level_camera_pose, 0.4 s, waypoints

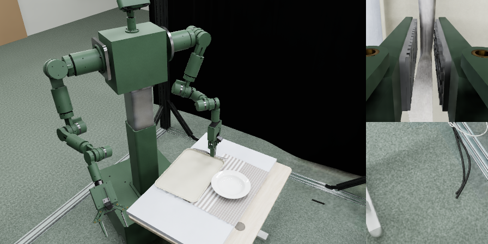R -279 1162 868, 38 71 -59, -85 2 -52, 85. L 175 1212 1447, 0 100 0, -51 0 -86, 11. Base. Camera 1282, 0 56 83, 100 0 0
R430790467538571441415502448085 L544803612500600500449500414011 B500500500

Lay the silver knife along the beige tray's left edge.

L536810616500600500451500413000
